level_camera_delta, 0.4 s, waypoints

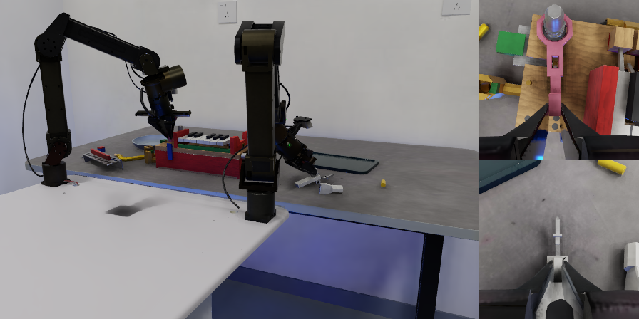R 193 333 1114, 66 71 25, 36 0 -93, 7. L -221 266 1299, 13 92 37, 96 -2 -28, 10. Camera 371, 0 26 97, 100 1 0

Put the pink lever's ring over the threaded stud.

R501500500500500499493 L500506501501500501490
